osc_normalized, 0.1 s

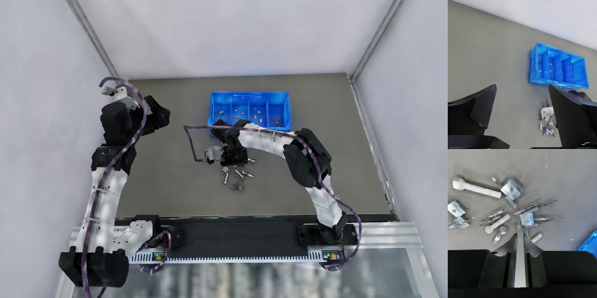R 277 -12 32, 1 10 -99, 99 10 2, 9. L 332 267 300, 92 -14 -37, 2 -92 39, 84. Camera -149 21 952, 47 3 -88, -1 -100 -4

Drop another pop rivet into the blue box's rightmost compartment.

[-0.007, -0.011, -0.050, -0.029, 0.023, 0.005, 0.79, 0.000, 0.000, 0.000, 0.000, 0.000, 0.000, -1.00]
